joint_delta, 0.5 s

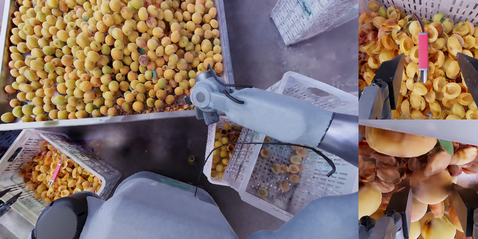R joints -125 -73 87 106 -23 30 -41, 440 41 431, 22 18 -96, -57 82 2, 37. L joints 156 -76 -102 -82 -40 -6 72, -152 638 402, 54 0 -84, 1 -100 0, 50. Camera 209 29 1146, 17 5 -98, 29 -96 0

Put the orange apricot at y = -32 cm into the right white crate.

R550525513507536544492495 L500500500500500500500501
